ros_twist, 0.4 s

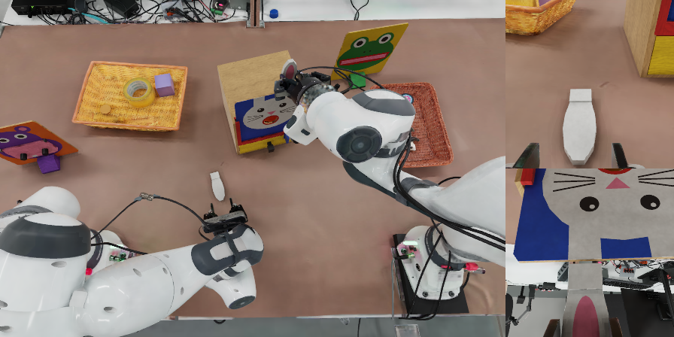R 389 -74 404, 81 22 -55, -26 96 0, 39. L 147 130 55, 84 22 -49, 26 -97 0, 57. Camera -98 23 1034, 35 0 -94, -1 -100 -1

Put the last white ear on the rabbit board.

right_twist: {linear: {x: 0.000, y: 0.000, z: -0.001}, angular: {x: 0.00, y: 0.00, z: 0.00}}
right_gripper: {position: 0.000}
left_twist: {linear: {x: 0.000, y: 0.000, z: 0.000}, angular: {x: 0.00, y: 0.00, z: 0.00}}
left_gripper: {position: 0.058}
